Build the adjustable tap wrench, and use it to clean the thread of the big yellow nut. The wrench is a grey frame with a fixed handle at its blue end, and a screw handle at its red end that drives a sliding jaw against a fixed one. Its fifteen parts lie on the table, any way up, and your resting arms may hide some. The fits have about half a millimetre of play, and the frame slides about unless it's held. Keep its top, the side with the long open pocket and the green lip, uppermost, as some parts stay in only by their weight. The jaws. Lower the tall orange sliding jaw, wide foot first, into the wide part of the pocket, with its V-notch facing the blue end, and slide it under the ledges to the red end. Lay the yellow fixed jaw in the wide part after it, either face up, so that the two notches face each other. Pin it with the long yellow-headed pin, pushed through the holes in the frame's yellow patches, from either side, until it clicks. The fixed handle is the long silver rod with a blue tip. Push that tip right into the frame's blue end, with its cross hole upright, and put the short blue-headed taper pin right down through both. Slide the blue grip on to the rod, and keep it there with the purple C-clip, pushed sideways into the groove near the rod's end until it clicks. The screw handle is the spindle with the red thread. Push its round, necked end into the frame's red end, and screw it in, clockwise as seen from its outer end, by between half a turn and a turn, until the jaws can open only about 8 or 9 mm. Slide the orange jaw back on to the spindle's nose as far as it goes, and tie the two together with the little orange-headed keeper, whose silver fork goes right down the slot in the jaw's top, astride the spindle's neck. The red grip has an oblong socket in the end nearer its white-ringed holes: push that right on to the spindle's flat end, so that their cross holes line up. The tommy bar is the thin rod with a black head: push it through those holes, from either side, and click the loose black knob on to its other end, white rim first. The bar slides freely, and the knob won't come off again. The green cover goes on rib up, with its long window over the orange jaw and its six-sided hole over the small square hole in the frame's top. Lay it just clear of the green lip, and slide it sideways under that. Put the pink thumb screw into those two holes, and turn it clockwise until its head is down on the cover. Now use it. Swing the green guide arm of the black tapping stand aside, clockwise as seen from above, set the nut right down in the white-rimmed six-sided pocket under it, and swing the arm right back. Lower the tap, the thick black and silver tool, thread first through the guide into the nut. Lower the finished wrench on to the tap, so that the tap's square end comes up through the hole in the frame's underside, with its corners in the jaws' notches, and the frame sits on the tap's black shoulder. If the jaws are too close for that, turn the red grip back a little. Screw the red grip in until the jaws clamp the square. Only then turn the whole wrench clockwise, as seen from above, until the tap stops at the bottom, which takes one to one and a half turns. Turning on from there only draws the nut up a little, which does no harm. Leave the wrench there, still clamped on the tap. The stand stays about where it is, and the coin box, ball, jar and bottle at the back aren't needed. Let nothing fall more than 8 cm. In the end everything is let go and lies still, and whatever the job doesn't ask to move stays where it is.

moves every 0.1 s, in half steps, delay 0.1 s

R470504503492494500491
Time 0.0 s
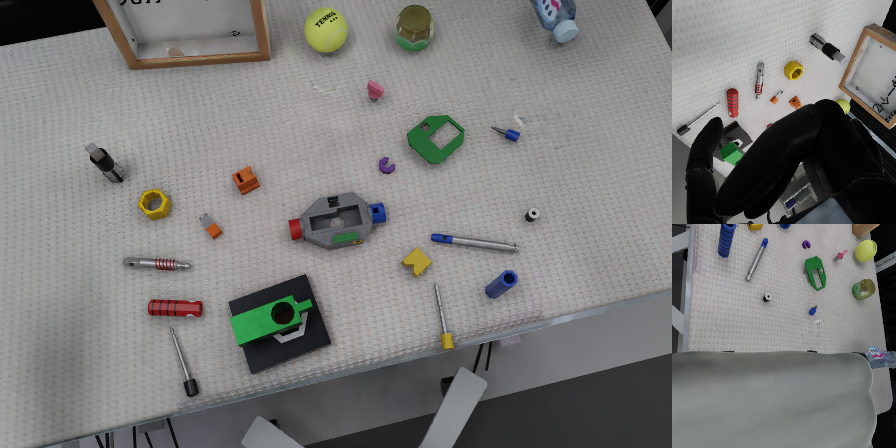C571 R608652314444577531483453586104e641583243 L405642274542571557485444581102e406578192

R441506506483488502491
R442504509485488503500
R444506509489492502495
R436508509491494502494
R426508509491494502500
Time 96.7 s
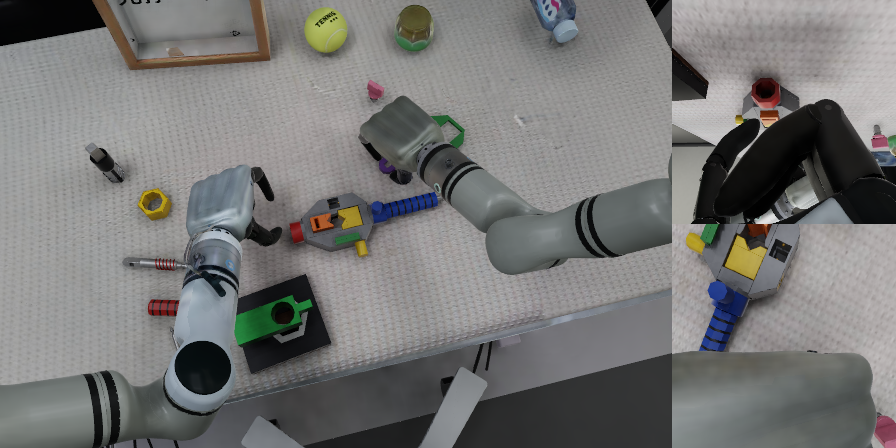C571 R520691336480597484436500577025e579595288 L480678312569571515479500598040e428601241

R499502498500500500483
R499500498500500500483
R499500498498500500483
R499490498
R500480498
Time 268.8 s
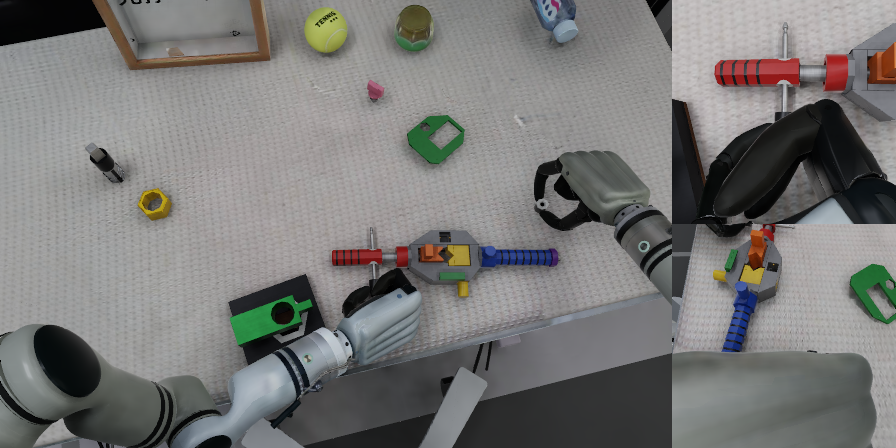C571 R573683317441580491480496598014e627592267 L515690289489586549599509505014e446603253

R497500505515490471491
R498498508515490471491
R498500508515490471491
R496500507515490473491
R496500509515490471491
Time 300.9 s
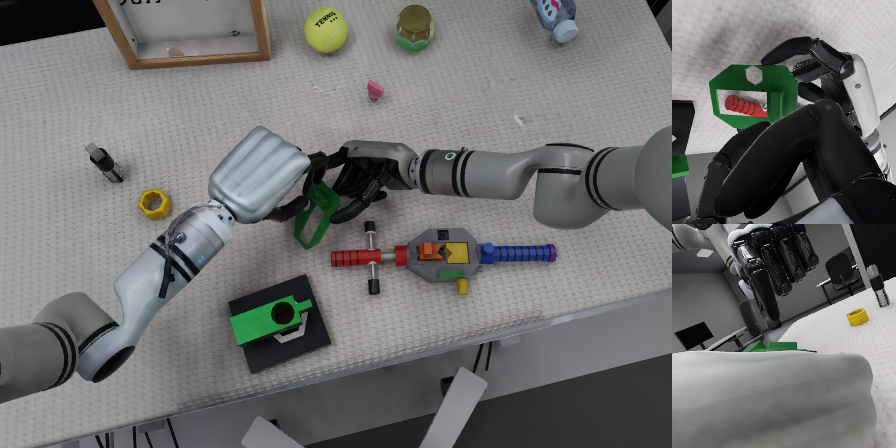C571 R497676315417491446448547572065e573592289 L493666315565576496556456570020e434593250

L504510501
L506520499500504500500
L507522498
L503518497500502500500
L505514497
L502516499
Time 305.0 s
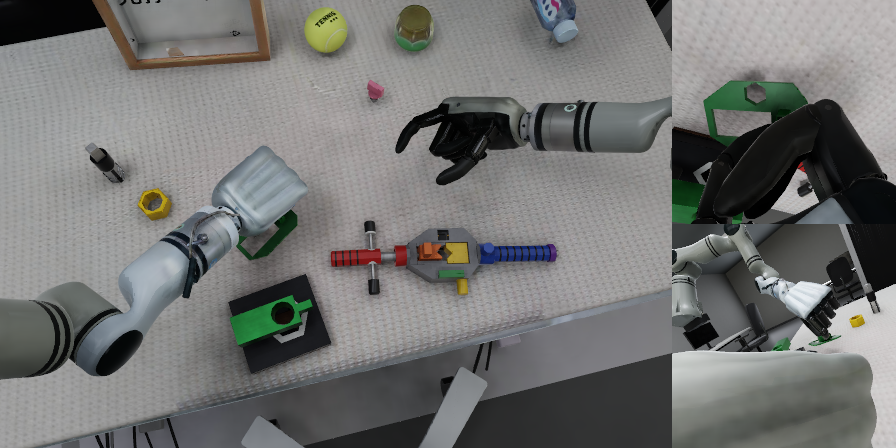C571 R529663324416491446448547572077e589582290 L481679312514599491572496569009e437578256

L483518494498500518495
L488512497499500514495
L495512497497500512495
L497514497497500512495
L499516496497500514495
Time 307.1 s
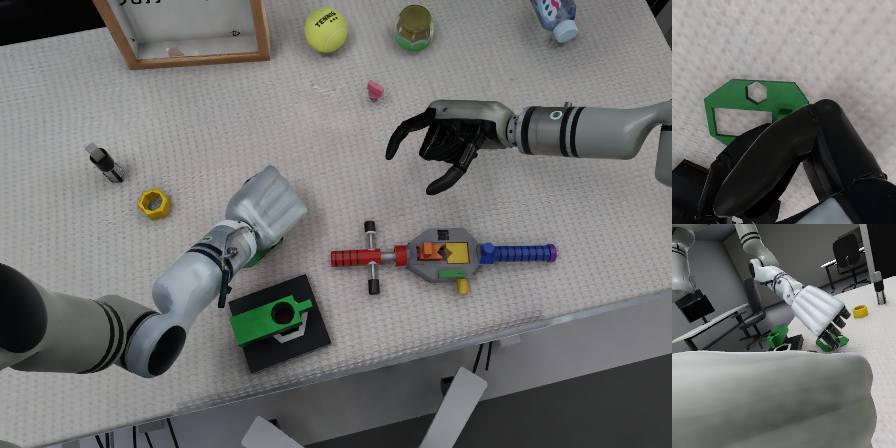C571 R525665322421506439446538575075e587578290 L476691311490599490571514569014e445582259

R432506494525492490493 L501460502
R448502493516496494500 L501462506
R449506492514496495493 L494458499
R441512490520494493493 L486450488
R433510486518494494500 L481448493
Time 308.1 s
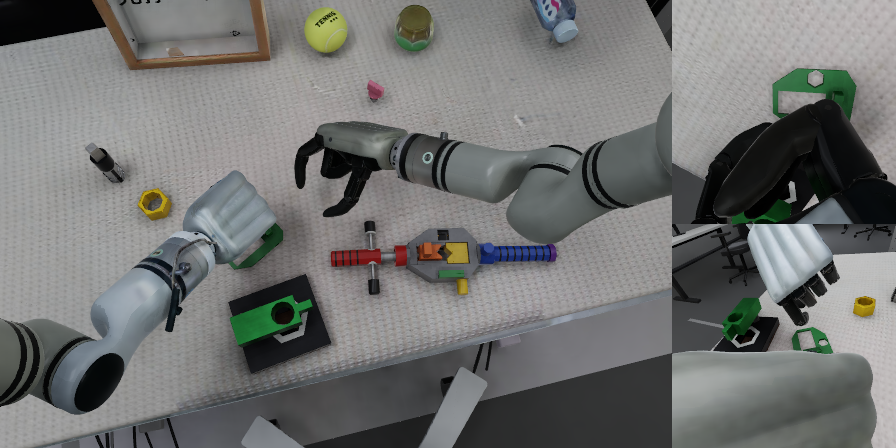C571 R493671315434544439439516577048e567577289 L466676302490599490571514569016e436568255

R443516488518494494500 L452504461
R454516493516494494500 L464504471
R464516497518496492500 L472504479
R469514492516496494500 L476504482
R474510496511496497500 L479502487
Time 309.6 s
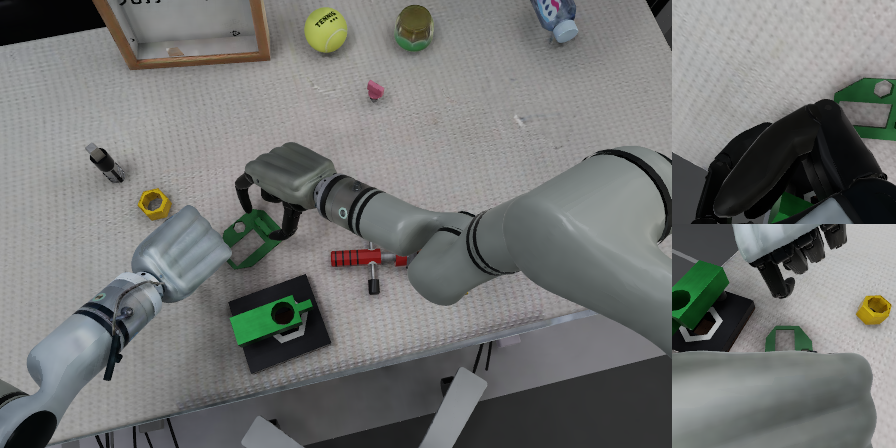C571 R476681311448570451431500572042e545585280 L454678292490599490571514569016e427569248

hold
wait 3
R500522502
R499542504
R503548497
R501542496
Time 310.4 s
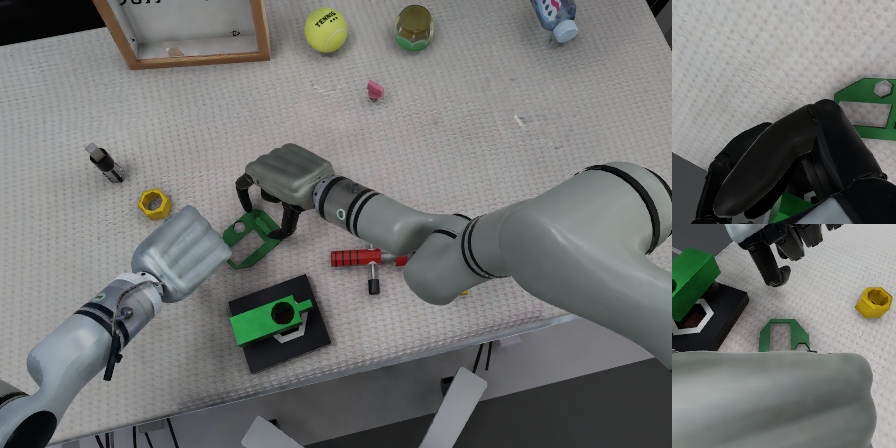C571 R476686312448570451431500573042e546590279 L454678292490599490571514569016e427569248

R499524498500500498490
R501510496500500498490
R498500501500500500467
R500500500500500500470
R500500500500500500476
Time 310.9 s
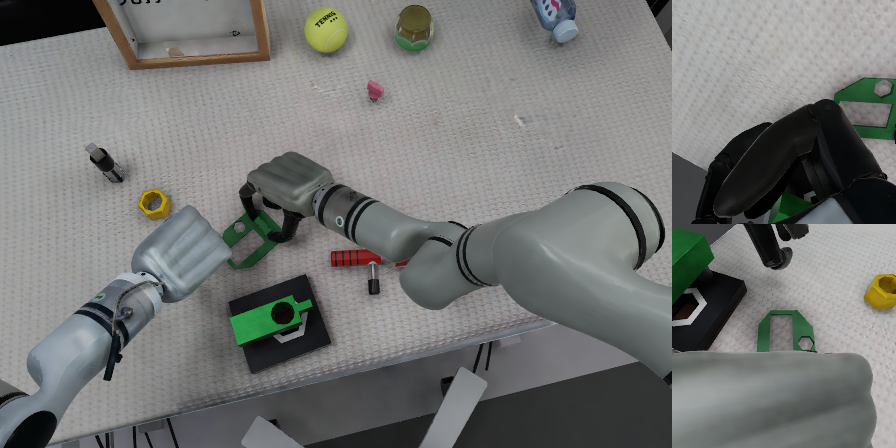C571 R476690312449571451431500573029e546594278 L454678292490599490571514569016e427569248

R500500500500500500476
R500500500500500500476
R500490500
R500478500
R497462503
R497452505
R497468503
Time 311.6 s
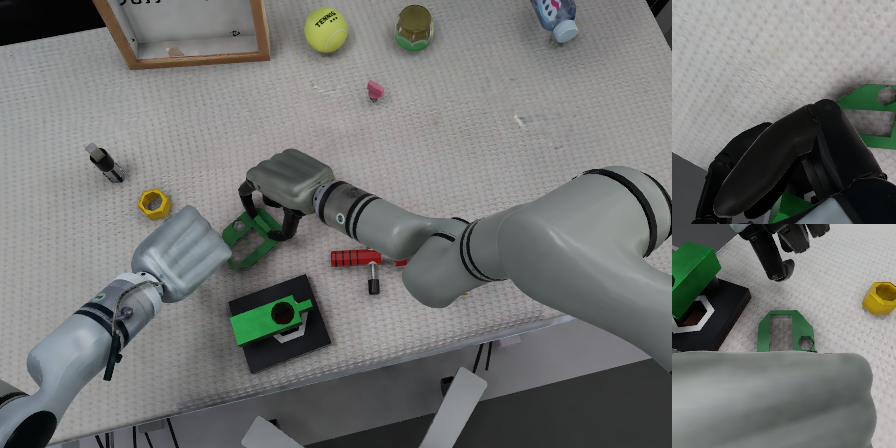C571 R476685311449571451431501572029e546590279 L454678292490599490571514569016e427569248

R497486503
hold
hold
hold
R527492498500516500490 L506498501497490489505
R555486495500532500490 L514498501495478478505
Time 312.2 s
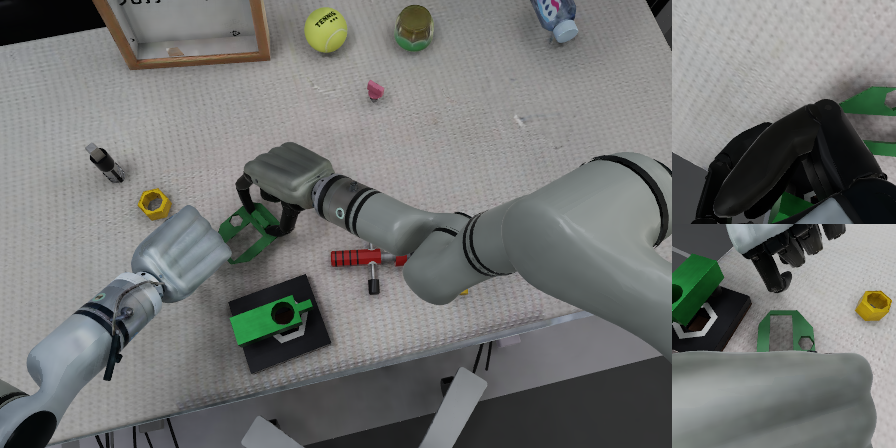C571 R477682311448571452433500574029e546586280 L454678292492599489570513570016e427569248

R565484495500532502490 L521496505497478481507
R565480497501522502490 L530498503496482483506
R569482496501520502490 L534498504497484481505
R543488500501512502490 L522500501497490487500
R543488500502510500490 L526500502498490489506
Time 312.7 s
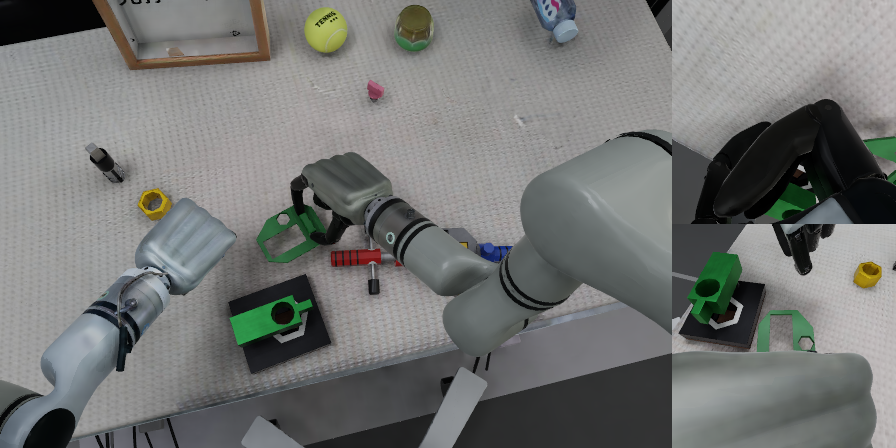C571 R493679309439571464450500586029e548582282 L459677293510599486559505580020e426571248

R559484496502514500490 L540498506497486485505
R571488495500516500490 L548496506496484483500
R546492499500510500490 L532498504497490489500
R546490499500510500490 L536498503497490489506
R561488494500512502490 L546498505496484484506
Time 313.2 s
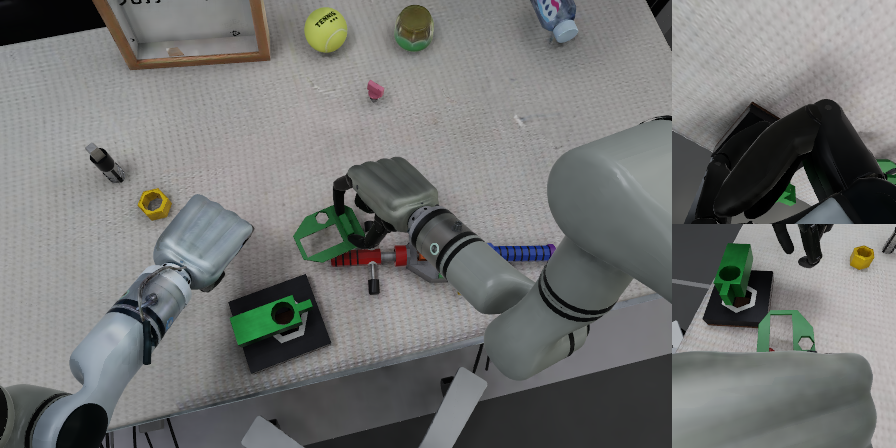C571 R506676308436571471459500591029e553582284 L467677294522597486550502587022e427573249

R571488495500514500490 L556496506497484481505
R544492498502510500490 L536498503498490489500
R544492498502510500490 L536500503498490489505
R562492492500512500490 L548500506496486484505
R574492491500514500490 L560500506496486483505
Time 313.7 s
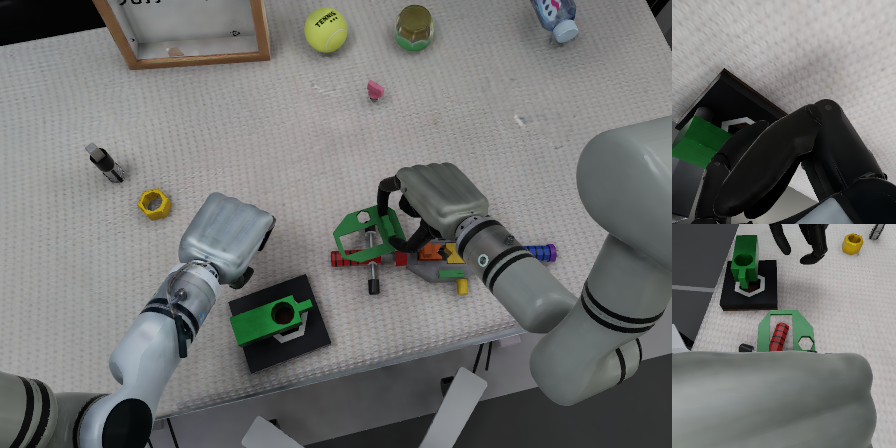C571 R521674306433571478468500595029e559583287 L476676296535593487539498592025e430578251

R544494496502510500490 L540498504497490489500
R544498496500512500490 L539500501497490487506
R560498492500516502490 L546502505497486485505
R574500491500520500490 L556504506496484483500
R543500494500512500490 L536502503497490489500
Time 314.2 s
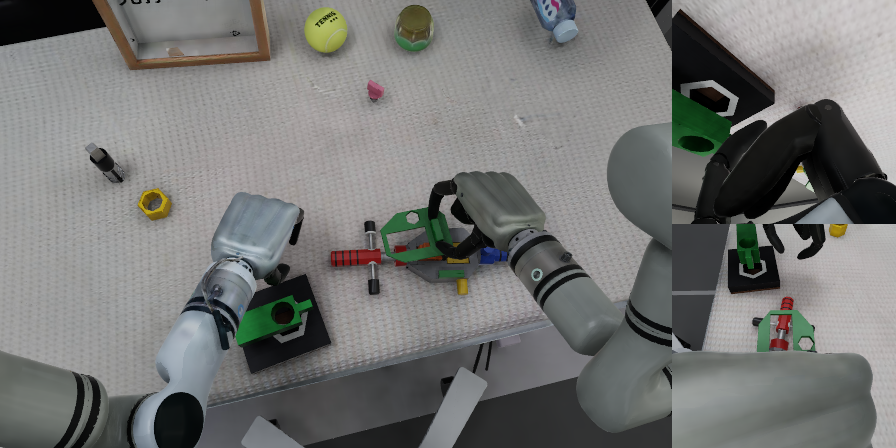C571 R536673305430571487481499598029e567588288 L487676297547587490527497596028e434584253

R532512495500516500490 L538504503497488487506
R536520494500524502490 L546506505496482483506
R537520493500522500490 L547506501496484483505
R517508498500510500490 L534508502496484483500
L528510503496484484500
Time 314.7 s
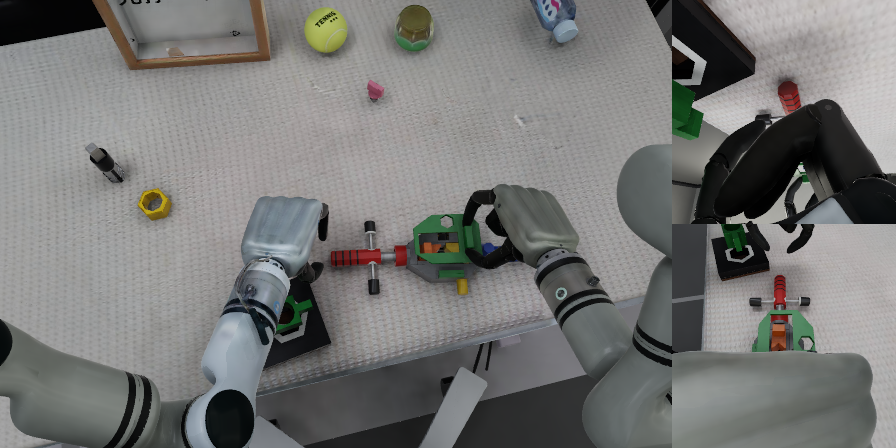C571 R545676303429570498496499600029e572596287 L497677299559580494514497599030e438591254

L527510500495488486500
L525508500497490487500
L513504499498494493500
L509506498498494493500
L510510500498490489500
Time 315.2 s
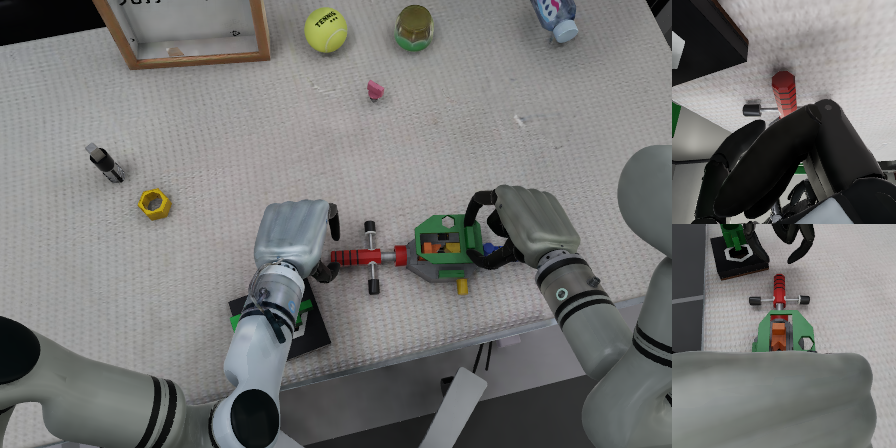C571 R546676303429570498497499600029e572596287 L501679299567574498504498600031e440597253

L513514499497488487500
L513512499497488487500
L510508500498492491500
L506504499
L504500499
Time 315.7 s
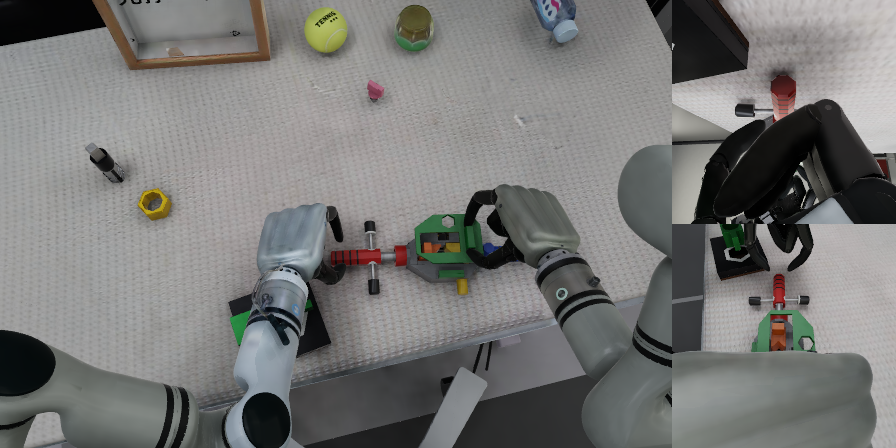C571 R546676303429570498497499600029e572596287 L503682299573569503496500600031e441602251

L504500499
L504500499
L504500499
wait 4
L502512499
L502524499500498498500
L503528497
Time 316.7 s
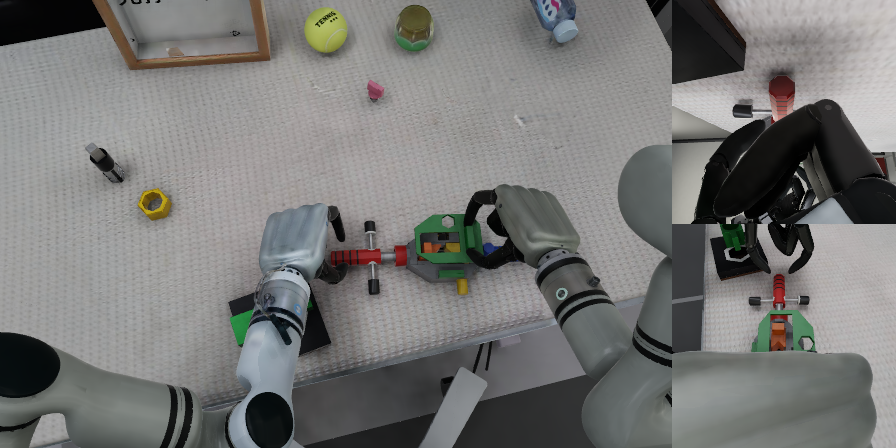C571 R545676303429570498497499600029e572596287 L504683300574568504495500600031e442603250

L501518496
L500514498
L500516498
L500516498
L500516498
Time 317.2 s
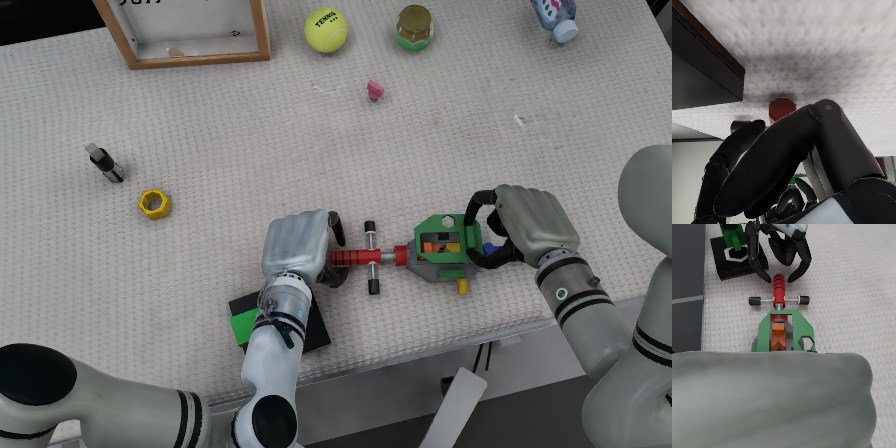C571 R545676303429570498497499600029e572596287 L504688300574567504494500600031e443606249

L499512498
L501508496498502500487
L502506499498502500487
L500504500500500500473
L498502500500500500478
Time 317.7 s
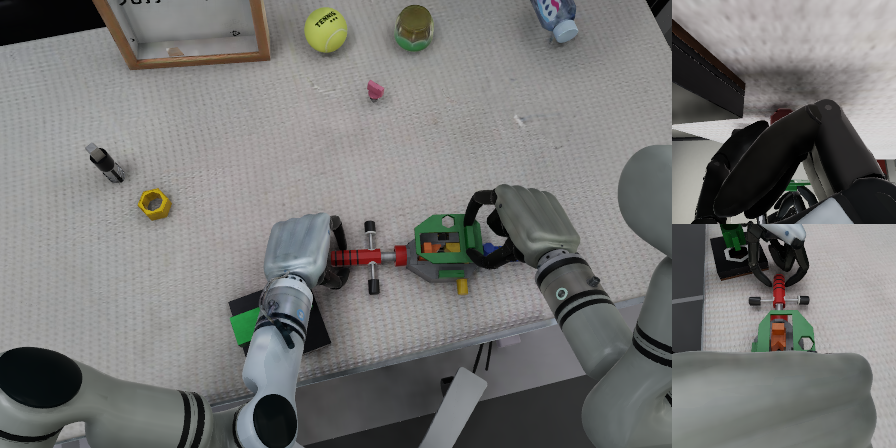C571 R545676303429570498497499600029e572596287 L504690299574567503495501600022e444607248

L500502498500500500484
L500500500500500502484
L498500500500500502484
hold
hold
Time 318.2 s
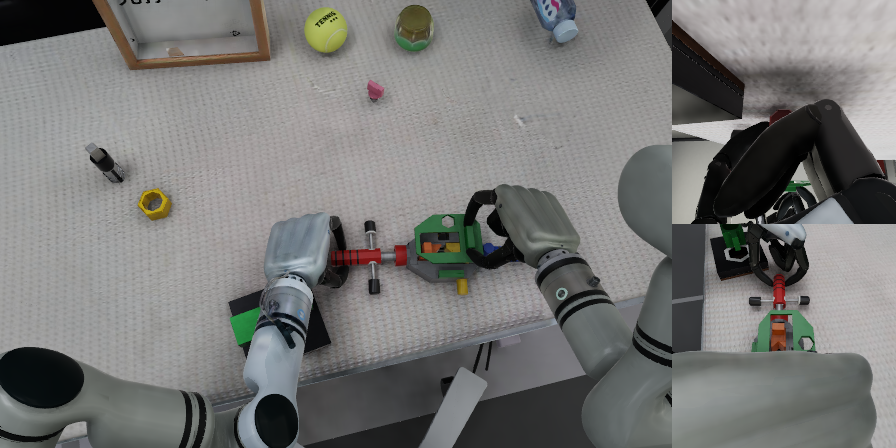C571 R545676303429570498497499600029e572596287 L504690299574567504495501600020e444608248

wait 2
R500508500
R500516500
R501520496
R501518494
R499516496
R499516496
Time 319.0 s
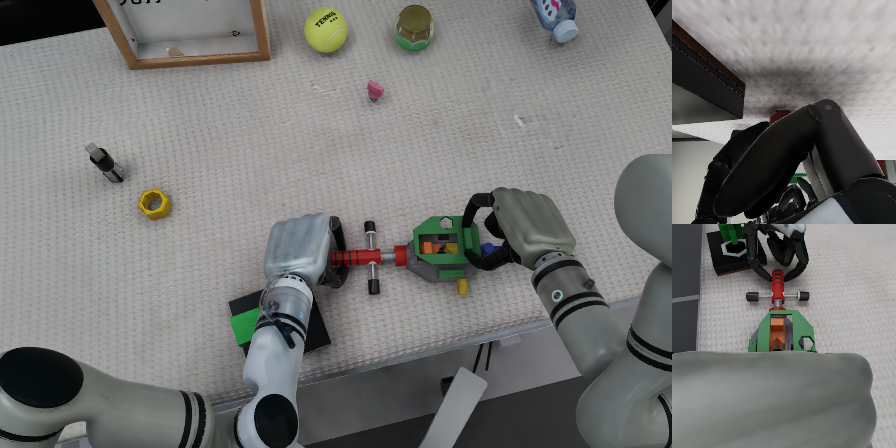C571 R545679304429570499497499600029e572598286 L504690299574567503495501600020e444608248

R501512496
R501508496
R500504498
hold
hold
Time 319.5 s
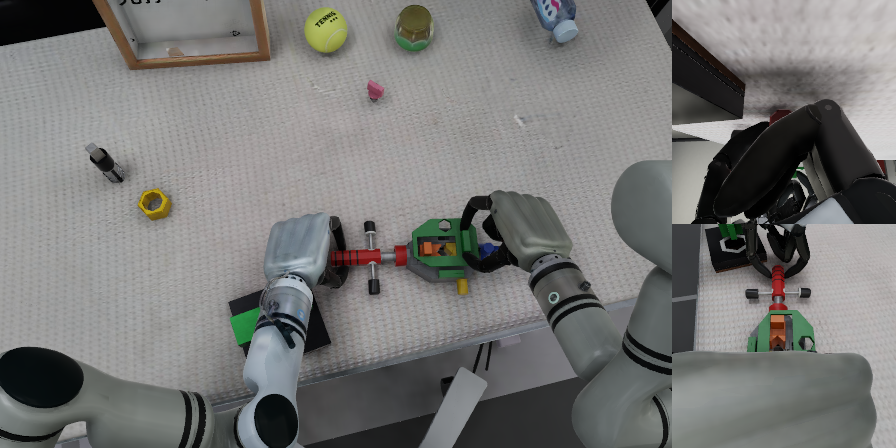C571 R545681303429570499497499600029e572600286 L504690299574567503495501600020e444608248

hold
R501502496499500498490
R501504496497500497490
R500506498
R502508500
R501510502
R500512498
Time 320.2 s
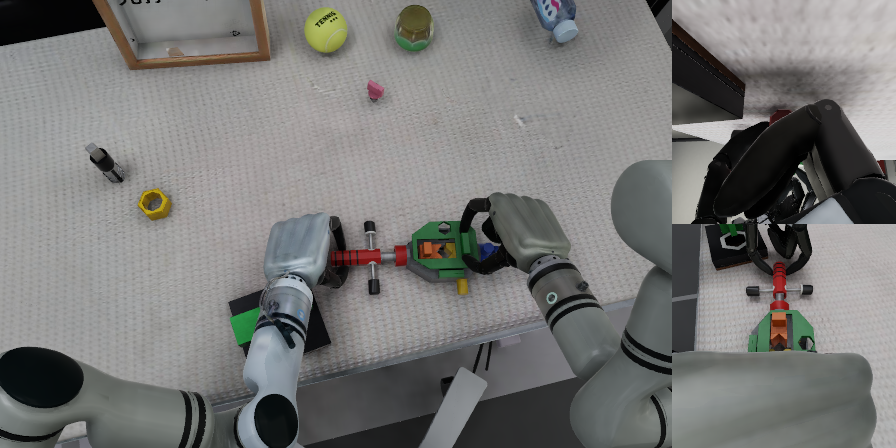C571 R545682303430571498497501600029e572600286 L504690299574567503495501600020e444608248

R500506498
hold
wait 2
R500504500504500501490
R500510500506500501490
R499506494
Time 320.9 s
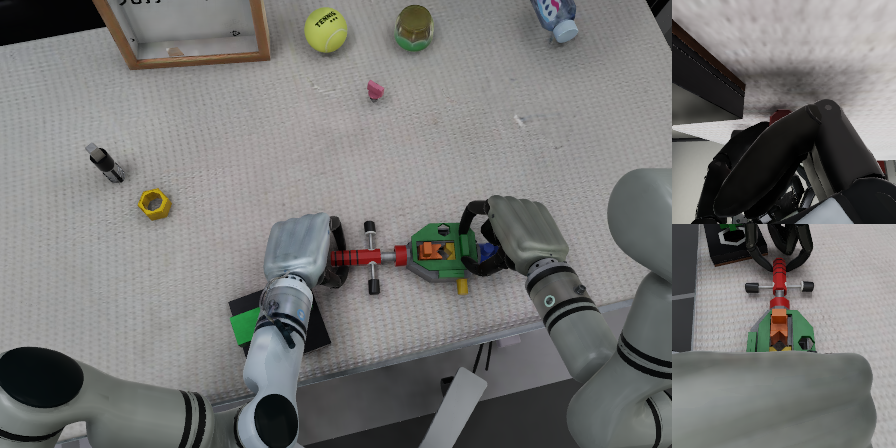C571 R545684303429571499497499600029e572602285 L504690299574567503495501600020e444608248

R501506486
R502506482
R502506482
R501506486
R500506490
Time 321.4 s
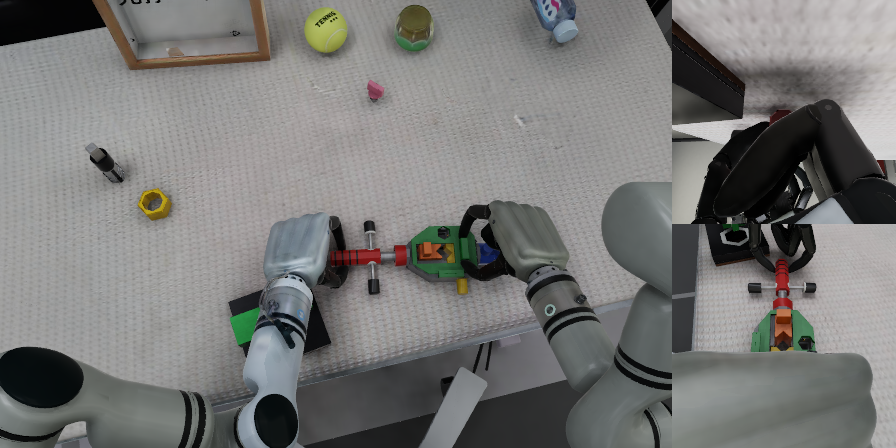C571 R545684302429570500497497600029e572605284 L504690299574567504495501600020e444608248

R502506492
R502506492
R502506492
R501506494
R501506494
R501504494
R501504494
R501504494
R501504494
R501504496
R501504496
R501504496
R501504496
R501504496498500500514
R500502498500500500508
R500500498500500500515
R502500499498500500511
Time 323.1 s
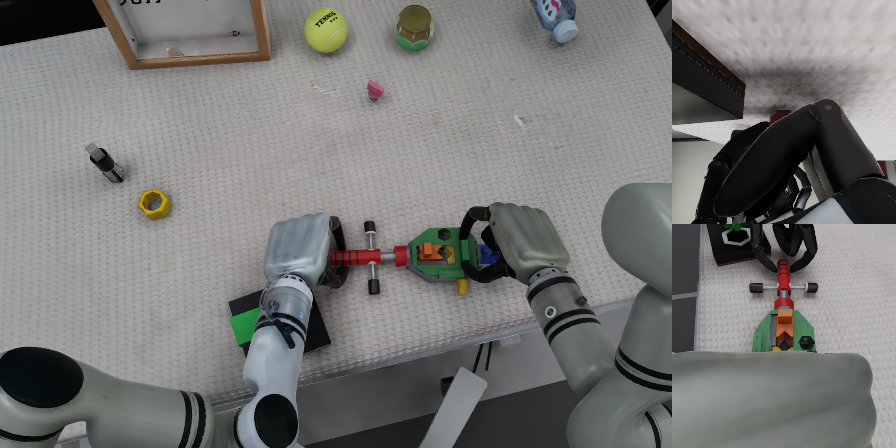C571 R545684301429570500497497600030e573605284 L504690299574567503495501600020e444608248

R502486500500500500506
R500476500
R499460506
R498452508
R497466512
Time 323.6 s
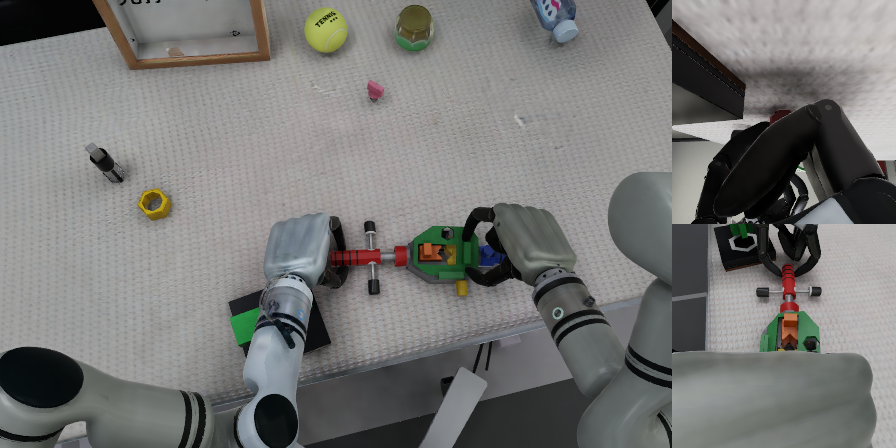C571 R546680299429571498497499600035e573603285 L504690299574567503495501600020e444608248

R497484512
R500492508
R500492508
R498492508
R498492508
R498494508
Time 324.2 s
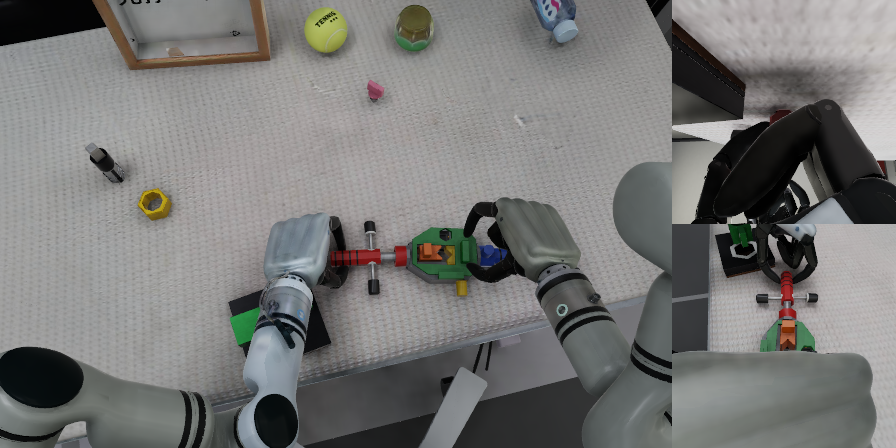C571 R546677300429571499497498600035e573600286 L504690299574567503495501600020e444608248

R501496506
hold
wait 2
R487496528499508506500
R477492554498516510500
R477492552500514510500
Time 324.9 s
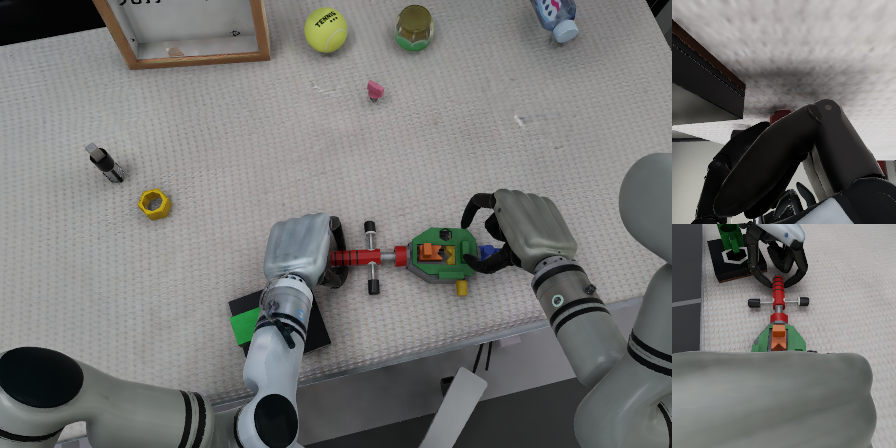C571 R544676304427569502501498600035e574598287 L504690299574567503495501600020e444608248

R477494550498510508495
R474496557497510505495
R470492565499510506500
R470494563499508506500
R470494565499508506500
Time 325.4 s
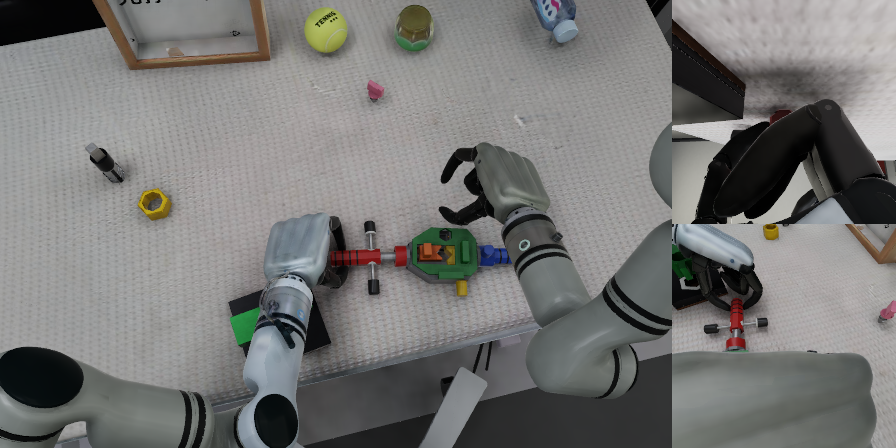C571 R537674320424564509511500599035e574590289 L504690299574567503495501600020e444608248

R470494563499508506500
R471494561499506506492
R470496563499506506492
R470496563499508506500
R469498560499508506500
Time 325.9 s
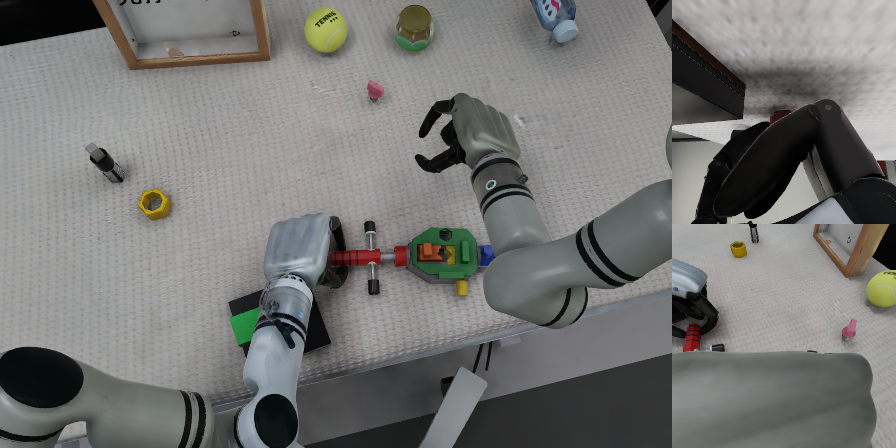C571 R530673337422560514518500598028e573586290 L504690299574567503495501600020e444608248

R469500560497508505500
R467504558497506505500
R468506556498508508494
R472510547496508507494
R474510537497506505500
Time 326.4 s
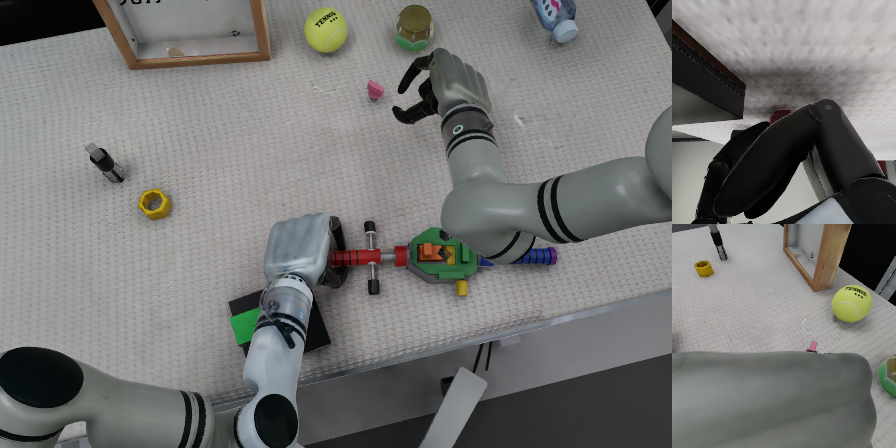C571 R523672354420557519525502597023e570588289 L504690299574567503495501600020e444608248

R480506530499504506500
R486506515
R489510512497504503500
R489514512497506503500
R490516508497506503500
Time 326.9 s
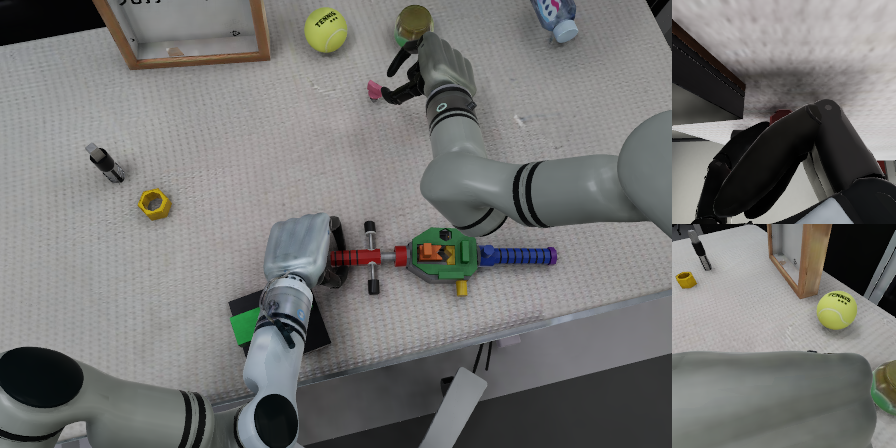C571 R519674361419554523529504596022e566592287 L504690299574567503495501600020e444608248

R490514506497504503500
R490512506499502504500
R492510506499502504500
R492512506497504503500
R494510507
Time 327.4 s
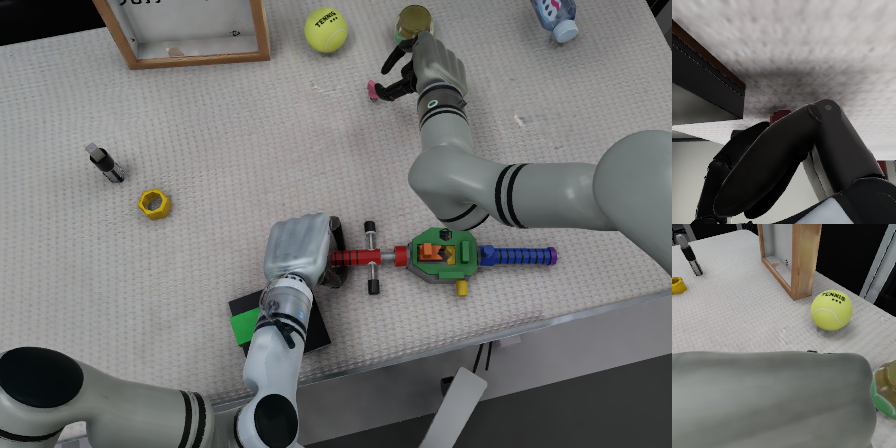C571 R518676364418552525533505594022e563595286 L504690299574567503495501600020e444608248

R494506499
R497504497
R497504497
R497502497
R497502495
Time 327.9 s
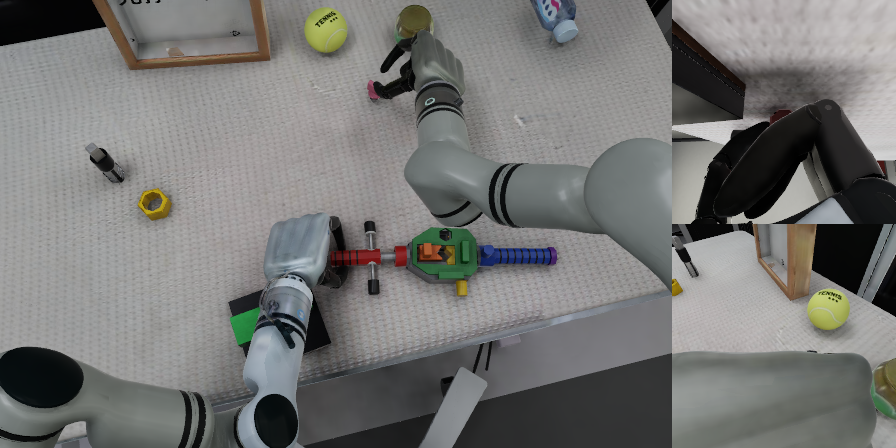C571 R518677365418552526534506594022e562597285 L504690299574567503495501600020e444608248

R499502498
R500500500
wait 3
R500520502500502502500
R500540502
R497550495
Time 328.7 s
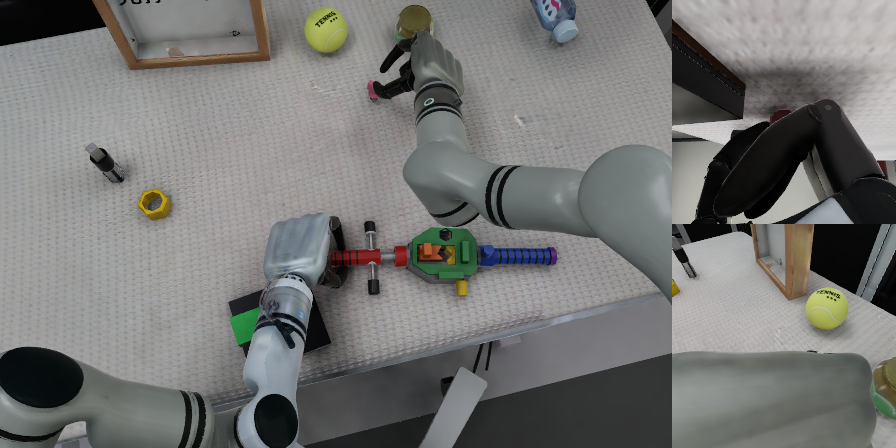C571 R517679365418551527535506594022e561599284 L504690299574567503495501600020e444608248

R498544493
R499526498498500500490
R495514497498500500490
R496502499500500500489
R497502497498498500492
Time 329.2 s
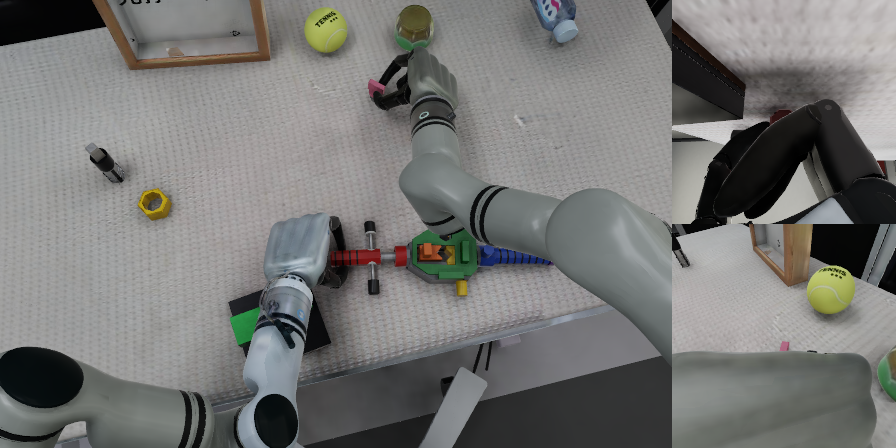C571 R517686365418551527535507593009e558606279 L504690299574567503495501600020e444608248

R497502497
hold
hold
R499492498
R499480498
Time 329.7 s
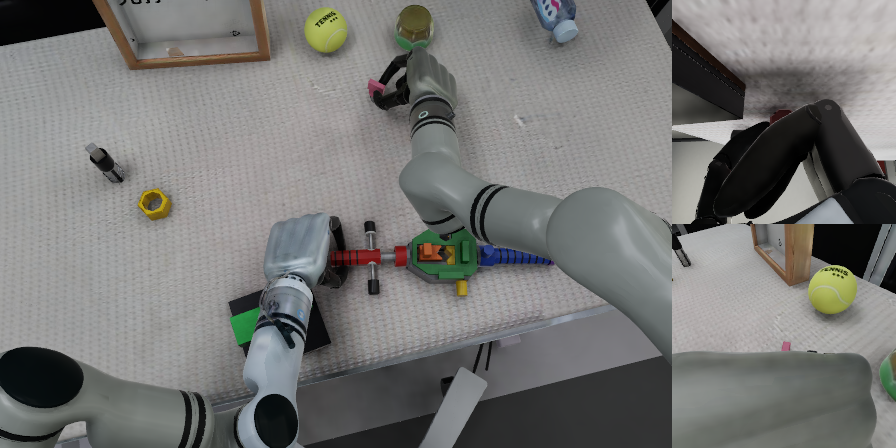C571 R517686364418552526534508594007e559605280 L504690299574567503495501600020e444608248

R501462504
R504450507
R504466507
R503488505
hold
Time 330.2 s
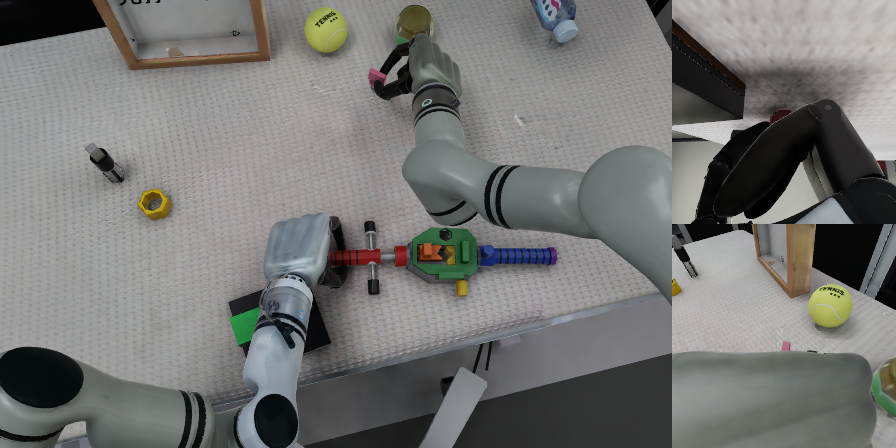C571 R517679365418552525534508594007e563598284 L504690299574567503495501600020e444608248

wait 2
R506498485502484500498
R511494472504468501498
R530490460505466497498
R533486448505470497498
R528490453504476499498
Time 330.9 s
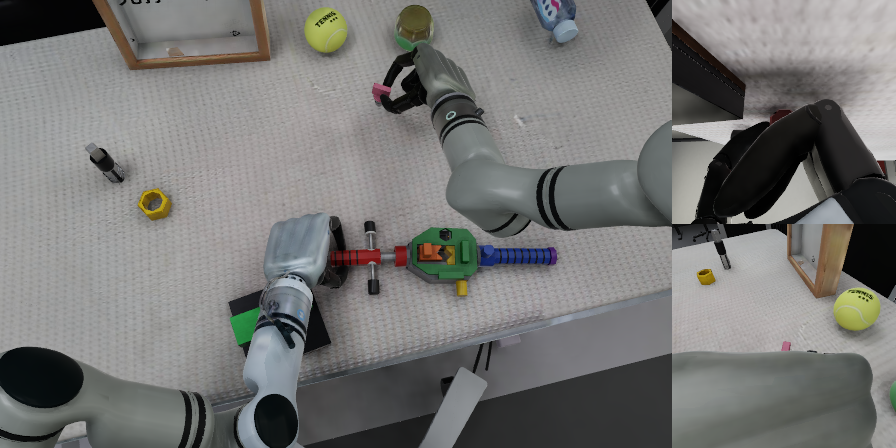C571 R519678356414550509515507599007e573593288 L504690299574567503495501600020e444608248

R530488454504478499498
R530488444502478499498
R533490440502478499498
R523492464504486499498
R524494463504486499498
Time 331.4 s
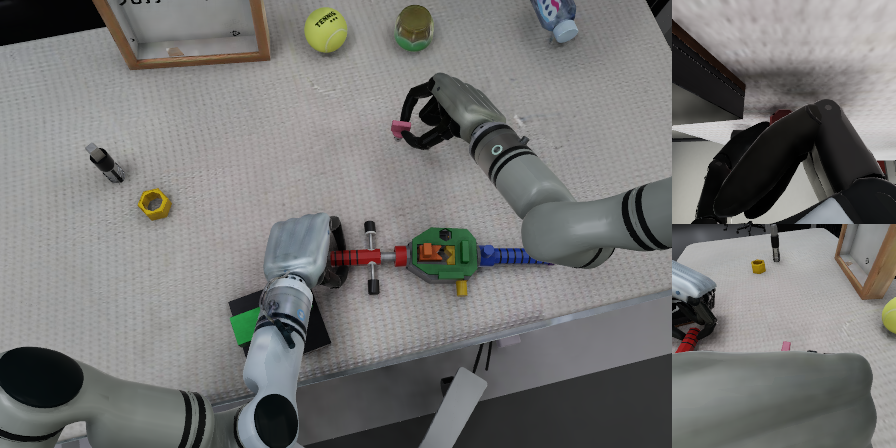C571 R525675342414550493495505600007e588589289 L504690299574567503495501600020e444608248

R525492447502482500498
R534496438502480499498
R521496464502488499498
R520498462502486500498
R524496444504480501498
